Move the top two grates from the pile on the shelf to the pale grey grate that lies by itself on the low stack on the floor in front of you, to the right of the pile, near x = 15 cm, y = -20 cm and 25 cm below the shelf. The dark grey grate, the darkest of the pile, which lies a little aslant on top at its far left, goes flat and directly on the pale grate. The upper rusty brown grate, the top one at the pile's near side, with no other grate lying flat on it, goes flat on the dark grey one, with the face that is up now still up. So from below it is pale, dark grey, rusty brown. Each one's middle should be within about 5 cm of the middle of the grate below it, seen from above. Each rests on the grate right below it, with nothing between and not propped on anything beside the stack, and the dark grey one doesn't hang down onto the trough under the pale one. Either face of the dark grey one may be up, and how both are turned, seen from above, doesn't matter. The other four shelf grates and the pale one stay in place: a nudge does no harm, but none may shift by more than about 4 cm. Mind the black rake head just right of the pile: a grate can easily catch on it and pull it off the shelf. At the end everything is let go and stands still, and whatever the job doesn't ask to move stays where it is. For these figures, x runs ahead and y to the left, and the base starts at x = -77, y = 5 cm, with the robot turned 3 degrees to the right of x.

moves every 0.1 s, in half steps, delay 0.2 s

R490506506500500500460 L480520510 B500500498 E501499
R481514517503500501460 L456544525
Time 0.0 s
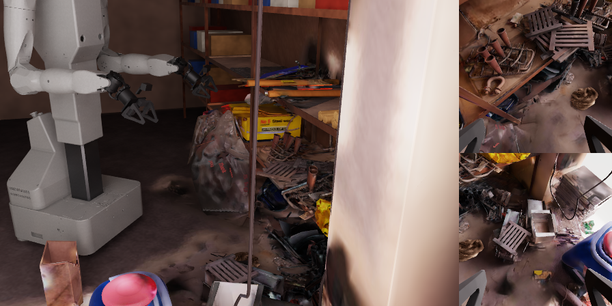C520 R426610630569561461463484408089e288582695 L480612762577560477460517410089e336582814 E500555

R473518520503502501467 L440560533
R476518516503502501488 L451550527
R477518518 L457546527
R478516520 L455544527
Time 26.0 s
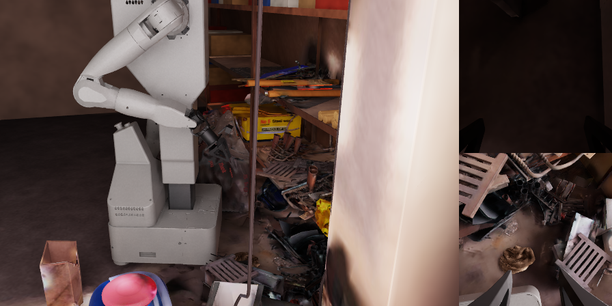C520 R499660664566574487482500402042e359589673 L411768818549587498496500400089e410617795 E482571

L495502504e491502486
L495504498e493502486
L493504492e493502486
L494504496e491502486
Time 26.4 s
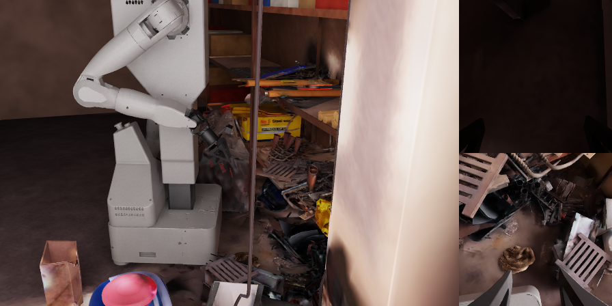C520 R499660664566574487482500402042e359589673 L412768820549587499496501400089e409617795 E482571

L496504501e493502488
L495504498e493502488
L496504506e492502490
L496502508e491502488
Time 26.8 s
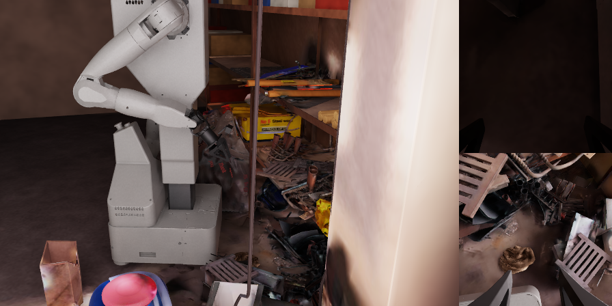C520 R499660664566574487482500402042e359589673 L411768817548587498496500400089e409617794 E482571

L500502506e489502487
L500502504e491502486
L490504497e494502483
L490504491e493502486
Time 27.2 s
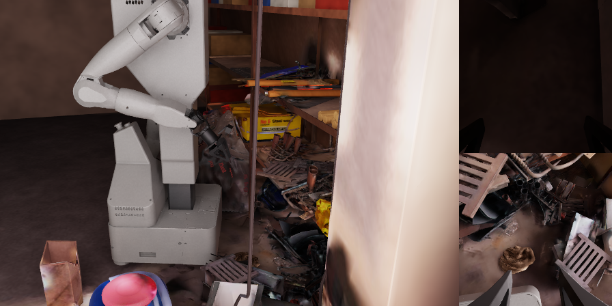C520 R499660664566574487482500402042e359589673 L412767821549587499496502400089e409617795 E482571

L491504493e490502485
L495504498e491502488
L495504498e494502489
L496504506e492502490
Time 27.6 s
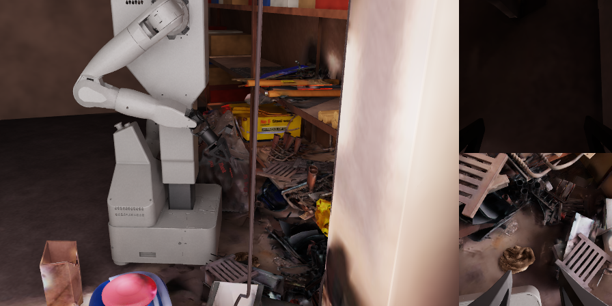C520 R499660664566574488482500402042e359589673 L411768817549587498496500400089e409617794 E482571

L499502509e492502490
L500502506e491502488
L500502504e493502486
L490504497e494502483
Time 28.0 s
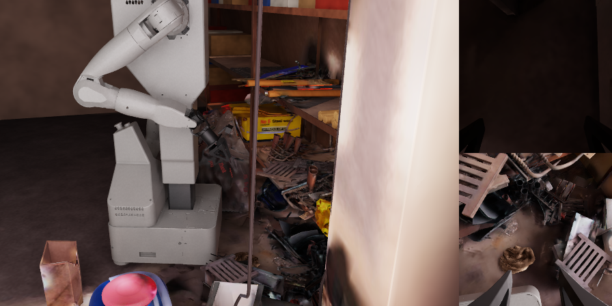C520 R499660664566574488482500402042e359589673 L412768818549587498495500400089e410617795 E482571

L488504490e492502484
L492504490e490502485
L494504500e491502488
L492504496e492502490
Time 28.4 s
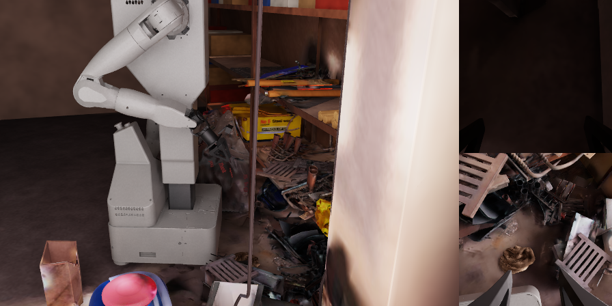C520 R499660664566574488482500402042e359589673 L411768818549587499496501400089e410617794 E482571

L495504504e492502490
L497502510e492502490
L499502509e489502489
L500502506e493502488
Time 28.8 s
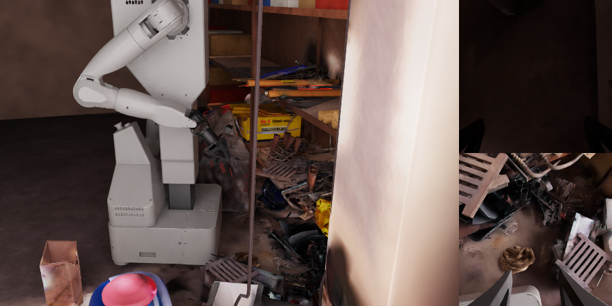C520 R499660664566574488482500402042e359589673 L410768817548587498496500400089e409617794 E482571

L494504496e492502484
L492506490e490502485
L491506488e491502486
L494504502e491502488
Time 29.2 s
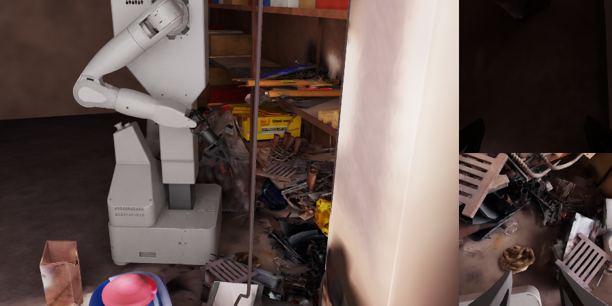C520 R499660664566574488482500402042e359589673 L412768819549587499496501400089e410617795 E482571

L499502509e489500489
L503500518e489500489
L497502510e491502486
L490504495e492502484
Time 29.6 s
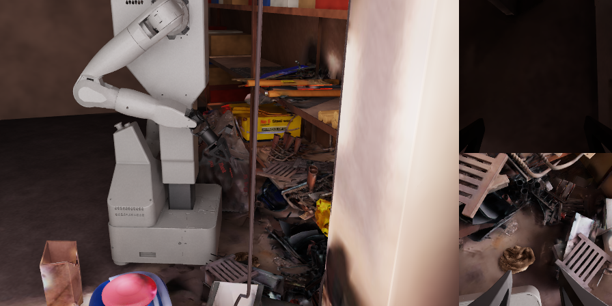C520 R499660664566574488482500402042e359589673 L412768819549587498495501400089e410617795 E482571

L490504491e489502481
Le490502485
Le492502484
L491504493e492502484
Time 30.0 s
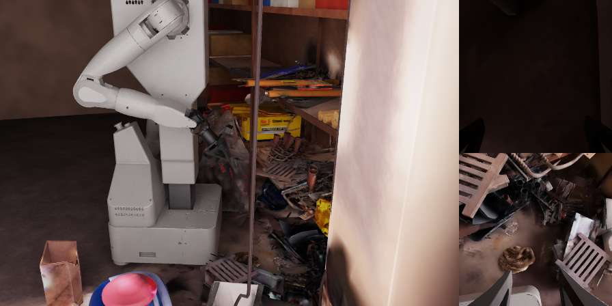C520 R499660664566574488482500402042e359589673 L412768819549587499496501400089e409617795 E482571

L490506491e490502485
R525506516 L492506490e479496495
R551512532498498501500 L495504504e478496498
R569512542 L500502511e478496499
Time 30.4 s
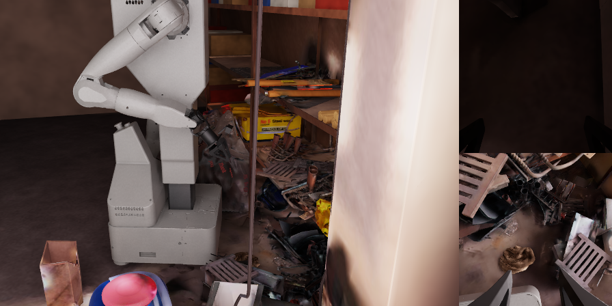C520 R499660664566575488482500402042e361591674 L410768816548587498496499400089e409617795 E482571

R554508525 L499500522e480496499
R549510522498498501500e541540495 L500500517e485498495
R552516530e548544493 L498502507e487500488
R565518542500496500500 L490504497e488500485
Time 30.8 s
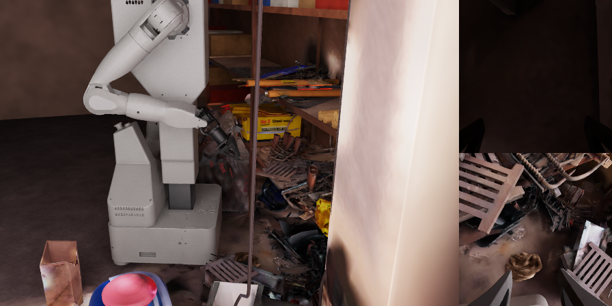C520 R510661671566574487482499402042e369599676 L412768819549587498495501400089e409617795 E482571

R554506525 L490506485e487500483
R549508522498498501500 L496504495e487500488
R552514530 L505502507e488500490
R563520543498496501500e563542504 L501502515e490500491
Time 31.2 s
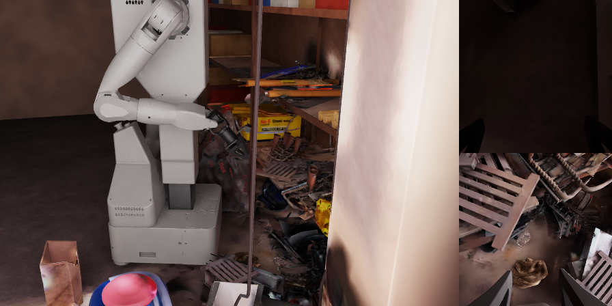C520 R520663677566575489485499401042e379605676 L410768816548588497496499400089e409617795 E482571

R554506529e548532493 L491504499e489500487
R550506524 L491504493e486500486
R553514523498498501500 Le485500488
R561522537 L502502506e489500487
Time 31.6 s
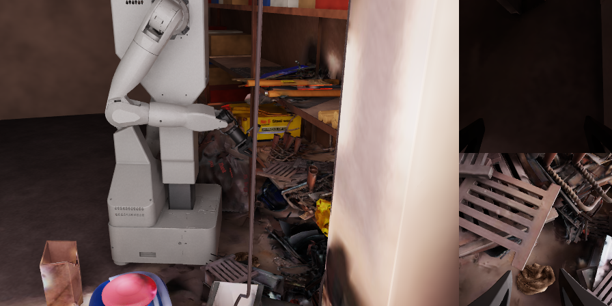C520 R530665684566574490486499401042e389611678 L409768817548588498496500400089e409617796 E482571

R552506532500498500500 L493504498e488500485
R551506528498498501500e554526495 L488504492e486500486
R556512530e560528490 L492504490e488500485
R564520540498494501500 L497502503e487500488
